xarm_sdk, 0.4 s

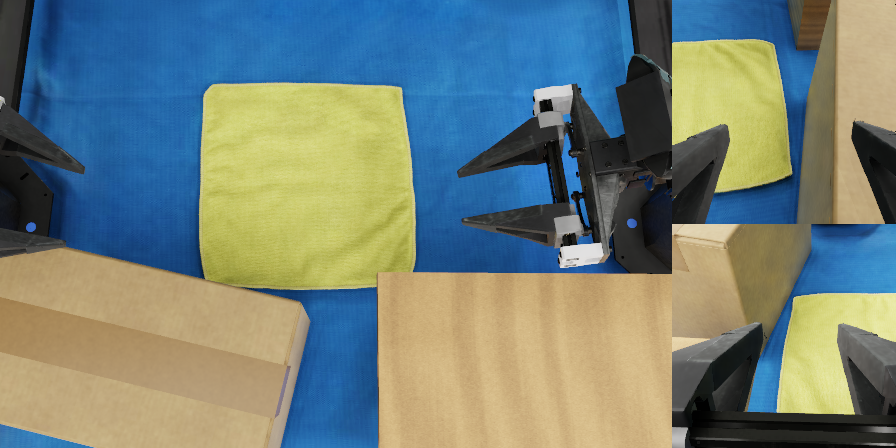R -27 -132 112, -8 95 -30, 100 7 -3, 40. L -36 244 111, -13 -91 -39, -99 10 10, 67. Camera -179 -4 625, 23 0 -97, 1 -100 0
right.set_servo_cartesian([-26.8, -132.3, 112.2, -174.5, -72.4, 89.0])
right.set_gripper_position(511)
left.set_servo_cartesian([-35.8, 243.9, 111.0, 165.3, -66.1, -82.2])
left.set_gripper_position(850)

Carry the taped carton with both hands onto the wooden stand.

right.set_servo_cartesian([-62.2, -97.0, 105.6, -171.7, -63.2, 87.1])
right.set_gripper_position(331)
left.set_servo_cartesian([-43.8, 297.1, 114.9, 166.0, -52.9, -86.3])
